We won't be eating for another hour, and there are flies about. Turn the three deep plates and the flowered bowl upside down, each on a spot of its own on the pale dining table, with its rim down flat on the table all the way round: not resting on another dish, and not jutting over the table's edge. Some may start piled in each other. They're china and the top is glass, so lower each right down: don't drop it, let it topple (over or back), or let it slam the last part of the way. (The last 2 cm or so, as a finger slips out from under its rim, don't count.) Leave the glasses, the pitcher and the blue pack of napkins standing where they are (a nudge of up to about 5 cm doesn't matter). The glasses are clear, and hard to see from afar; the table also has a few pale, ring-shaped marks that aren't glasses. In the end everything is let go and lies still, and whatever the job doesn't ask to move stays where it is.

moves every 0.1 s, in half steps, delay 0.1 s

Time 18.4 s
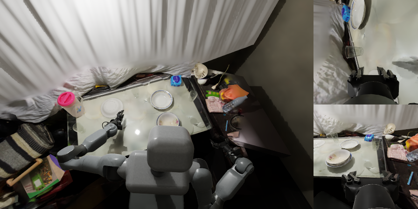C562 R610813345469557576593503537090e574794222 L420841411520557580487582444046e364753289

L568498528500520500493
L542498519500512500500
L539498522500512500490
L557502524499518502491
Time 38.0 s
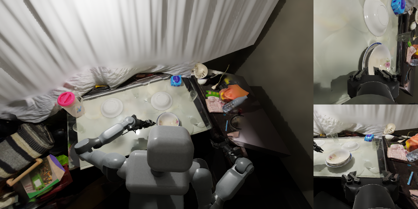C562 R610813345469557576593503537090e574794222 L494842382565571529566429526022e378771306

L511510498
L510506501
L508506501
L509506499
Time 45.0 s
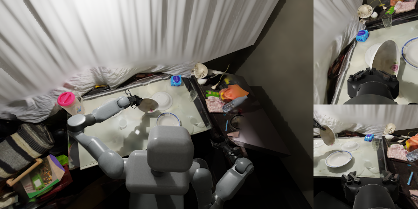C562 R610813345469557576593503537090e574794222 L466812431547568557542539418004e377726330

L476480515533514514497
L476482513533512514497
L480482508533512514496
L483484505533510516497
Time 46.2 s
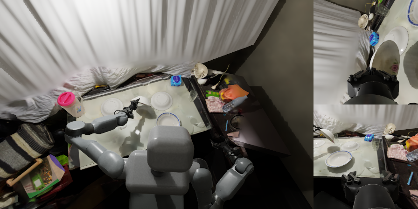C562 R610813345469557576593503537090e574794222 L459813431544532584502593463004e373734323

L502534488519500511496e513540507
L499526496513500507496e508534501
L499518502511500504496
L499518502509500503496
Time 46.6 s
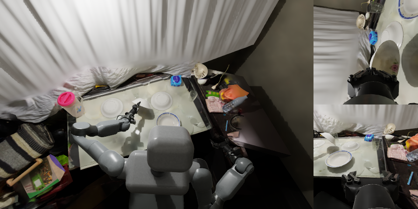C562 R610813345469557576593503537090e574794222 L460820429542525587495597475004e376741325

L499514502509500503496
L497512501508500503496
L497510501506500502496
L497506501506500502496
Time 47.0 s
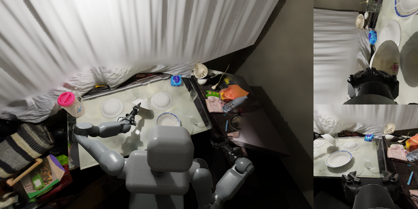C562 R610813345469557576593503537090e574794222 L460824428542523588493597478004e378744327

L499504502508500503496
L500506500508500503496
L500508500506500502496
hold
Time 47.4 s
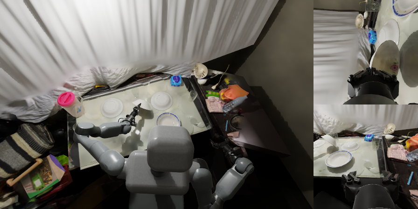C562 R610813345469557576593503537090e574794222 L461826428541521589492598481004e379746327

L499498504
L499494504
L499494502
L499494502
L499494502
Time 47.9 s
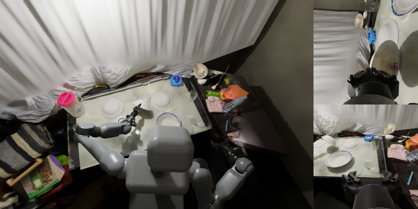C562 R610813345469557576593503537090e574794222 L461827428541521589492598481004e379747328

hold
hold
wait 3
L500506500
L500514500
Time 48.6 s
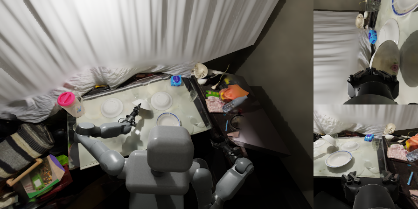C562 R610813345469557576593503537090e574794222 L460826428541520589492598482004e380747328

L499518497
L495516496
L493512489497500501514
L490508481495500502511
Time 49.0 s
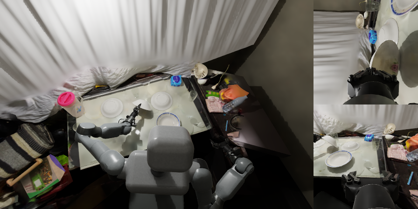C562 R610813345469557576593503537090e574794222 L460828428541518589492598484005e380748328

L485512471490500503523
L483512469490498503516
L485520463490500505525
L485528459488500504517
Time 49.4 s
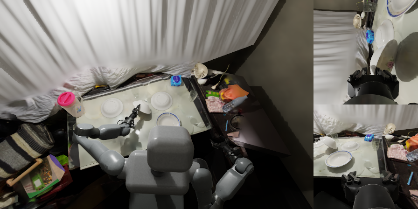C562 R610813345469557576593503537090e574794222 L458829423541523588490597479030e378746325

L482536462485500505525
L484540462485500505517
L486544468485500505526e489506483
L488548473485500505518e493510485
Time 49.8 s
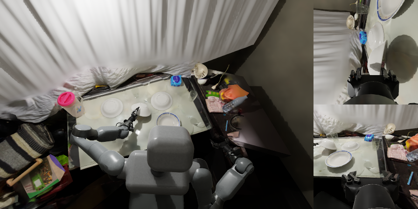C562 R610813345469557576593503537090e574794222 L455836416540532586486595471059e375745323

L489552477485498505518
L488554481485498505510
L490556481488500504506
L491558482488500504500
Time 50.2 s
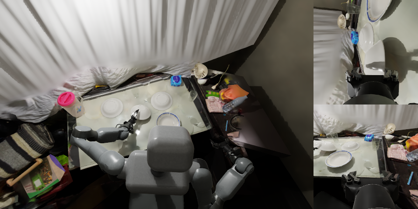C562 R610813345469557576593503537090e574794222 L453845412538541583483591463081e375747322

L491552484490500505500
L494542487490500503500
L495534490492500504500e502516494
L496528492495500502500e502516494
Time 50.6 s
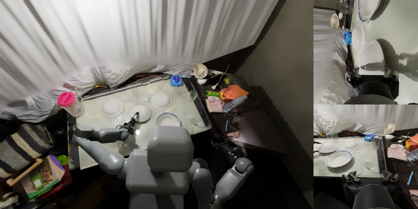C562 R610813345469557576593503537090e574794222 L452854410538547580480588458082e377749323

L490518486495498502500
L487512476493498502500
L485508469493500502500
L485506469493500502500
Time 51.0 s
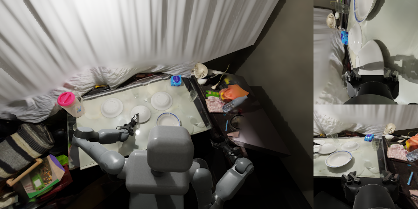C562 R610813345469557576593503537090e574794222 L451856407537549579479587455082e376750322

L487504470493500502500
L489502471493500502500
L487504470495498502500
L487504470495498502500
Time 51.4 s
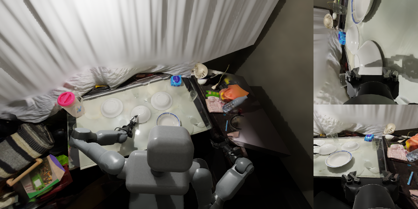C562 R610813345469557576593503537090e574794222 L449857402536553577478585452082e374748319

L487490464
L482476460
L484456461e464470447
L487444459e461466437
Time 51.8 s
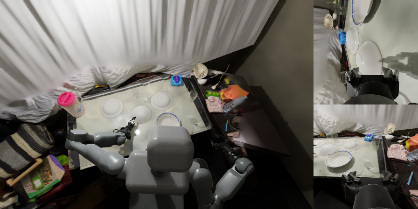C562 R610813345469557576593503537090e574794222 L446852397535554577477584452082e370744314

L489434466
L494434470
L498460482
L500492487
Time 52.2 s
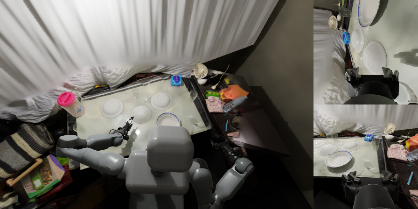C562 R610813345469557576593503537090e574794222 L443839392535554577477584452082e364737303

L499508491
L496508492
L496508492
L498506495
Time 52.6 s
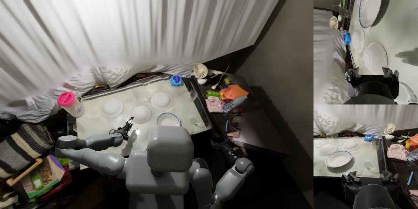C562 R610813345469557576593503537090e574794222 L444839391535554577477584451082e363737302

L499502496
L499502497
hold
hold
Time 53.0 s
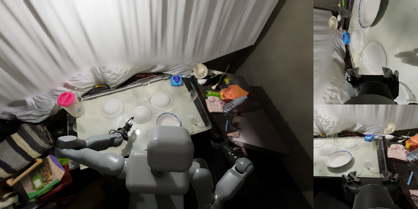C562 R610813345469557576593503537090e574794222 L443839390535554576477584451082e363737302

hold
L527502490498512499487
L553502481497522501487
L567500479499526502474
L573498473497528501481
